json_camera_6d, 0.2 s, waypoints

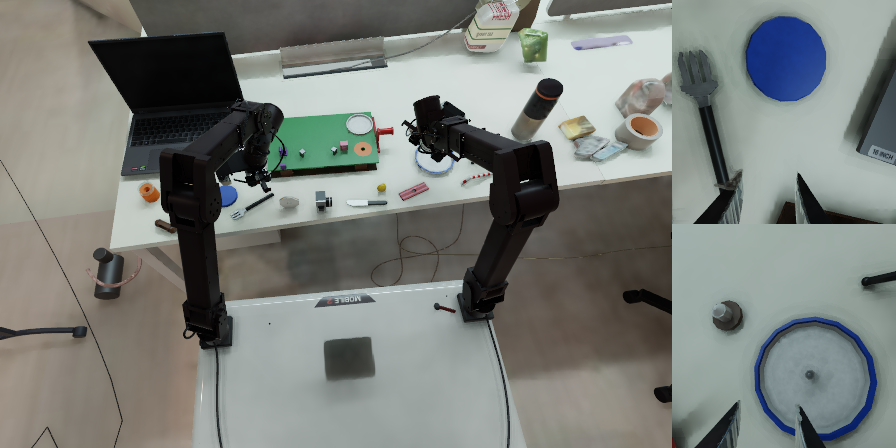R 256 -220 1013, 19 -14 97, 80 60 -7, 33. L -230 -122 994, -31 42 86, -43 -86 27, 33. Camera 886, -2 -46 -89
{"right": {"position": [0.256, -0.220, 1.013], "rotation": [0.573, -0.786, -0.230, 0.796, 0.601, -0.069], "gripper": 0.033}, "left": {"position": [-0.230, -0.122, 0.994], "rotation": [-0.850, 0.286, -0.443, -0.429, -0.863, 0.267], "gripper": 0.033}}

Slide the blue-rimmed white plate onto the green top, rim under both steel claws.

{"right": {"position": [0.272, -0.210, 1.015], "rotation": [0.472, -0.847, -0.245, 0.843, 0.515, -0.154], "gripper": 0.033}, "left": {"position": [-0.232, -0.107, 0.989], "rotation": [-0.824, 0.287, -0.489, -0.464, -0.837, 0.289], "gripper": 0.033}}
